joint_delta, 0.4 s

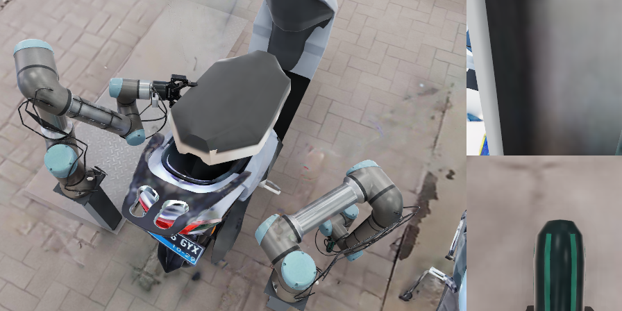R joints 56 -5 107 -182 -96 -33, 389 -632 58, -19 0 -98, 1 100 0, 33. L joints 45 -79 135 -226 -106 -105, 441 125 826, 46 -87 -18, -35 0 -94, 72. Camera -351 -410 2066, 43 20 -88, 42 -91 0

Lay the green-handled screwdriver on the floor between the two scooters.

R501523479498500501467 L486526519438516519460
